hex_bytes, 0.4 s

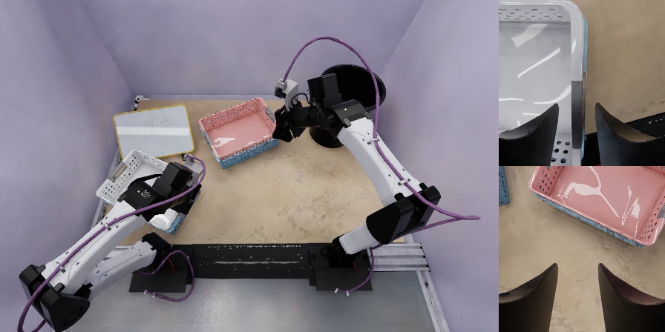R 96 589 457, -68 61 40, 58 11 81, 45. L -216 739 272, 9 88 47, 90 13 -41, 41. Camera 857, 0 87 48, 100 0 0

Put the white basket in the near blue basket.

80080080080080080085A90E7F85F27FA8188008E1
